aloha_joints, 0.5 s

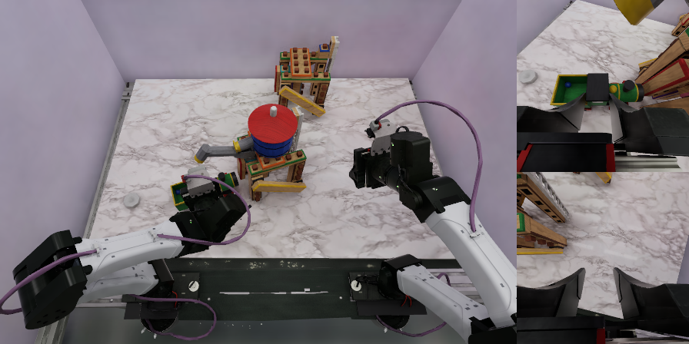R joints 15 52 47 -34 0 0, 267 -234 176, 73 19 -65, 26 -97 1, 58. L joints -58 65 26 -11 -67 -51, 245 198 103, 91 29 -31, 32 -94 5, 45. Camera -107 49 848, 48 -1 -88, -1 -100 0
[-1.005, 1.140, 0.451, -0.189, -1.173, -0.886, 0.52, 0.264, 0.915, 0.815, -0.591, 0.005, 0.001, 0.67]

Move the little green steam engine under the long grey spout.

[-0.960, 1.018, 0.362, -0.178, -1.161, -0.773, 0.00, 0.264, 0.915, 0.815, -0.591, 0.005, 0.001, 0.68]
